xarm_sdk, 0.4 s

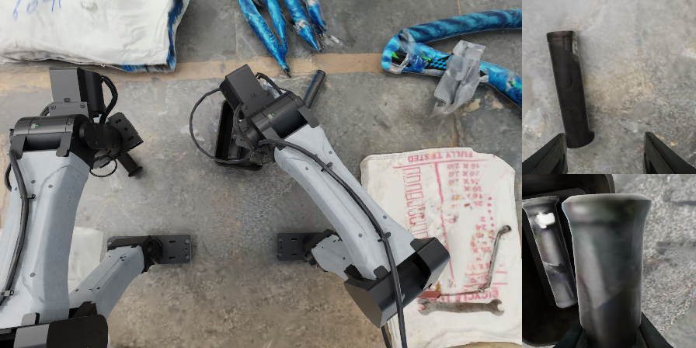R 265 -60 129, 13 -6 -99, -26 -96 3, 25. L 256 249 109, 15 11 -98, 56 -83 0, 50. Camera 150 7 714, 6 -11 -99, 0 -99 11
right.set_servo_cartesian([264.8, -60.4, 128.8, 178.4, -7.9, -15.0])
right.set_gripper_position(213)
left.set_servo_cartesian([255.8, 249.1, 109.4, -179.8, -10.8, 34.0])
left.set_gripper_position(433)

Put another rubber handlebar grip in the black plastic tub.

right.set_servo_cartesian([280.2, -39.9, 135.7, 179.8, -9.7, -10.9])
right.set_gripper_position(125)
left.set_servo_cartesian([247.4, 270.5, 102.7, -180.2, -9.9, 36.6])
left.set_gripper_position(487)
